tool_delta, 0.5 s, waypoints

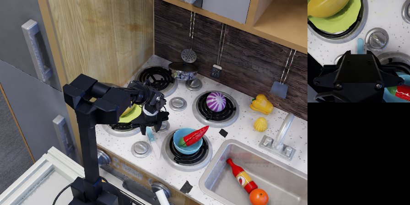R -11 825 617, -5 99 15, 95 0 30, 27. Camera 874, 0 76 65, 100 0 0

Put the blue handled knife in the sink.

R498499535500500499499
